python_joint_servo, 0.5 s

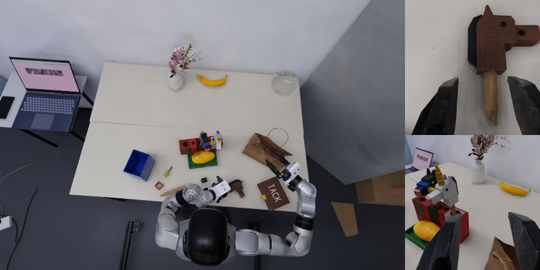R joints 1 -80 -26 1 76 19 52, 308 -237 279, 71 70 -9, 70 -71 0, 38. L joints -38 12 -39 -29 -90 81 63, 203 -79 67, 39 -58 -72, -83 -55 0, 39. Camera 66 27 1124, 35 2 -93, 8 -100 1
right.servo_j([0.020, -1.399, -0.445, 0.018, 1.319, 0.335, 0.906])
right.gripper.move(0.038)
left.servo_j([-0.666, 0.204, -0.676, -0.500, -1.571, 1.408, 1.091])
left.gripper.move(0.039)

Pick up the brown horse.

right.servo_j([0.029, -1.394, -0.447, 0.020, 1.321, 0.340, 0.911])
left.servo_j([-0.662, 0.197, -0.691, -0.506, -1.565, 1.402, 1.094])
left.gripper.move(0.041)
